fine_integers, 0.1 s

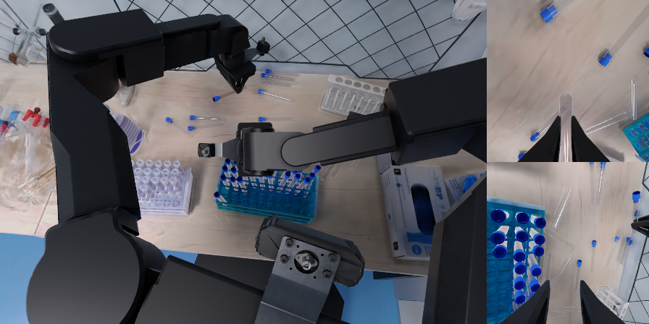R 428 134 177, 42 26 -87, 83 28 48, 29. L 634 242 103, -10 -7 -99, -57 -81 11, 10. Base. Camera 160 35 722, 39 17 -91, 33 -94 -4
42789,13387,17685,16309,23491,6950,2927,63357,24213,10312,28988,-9256,-1070,958,0,0,0

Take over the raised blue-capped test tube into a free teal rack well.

44026,12943,17993,15547,23064,7202,2964,63574,21422,11469,28971,-8858,-1089,0,-1,0,1
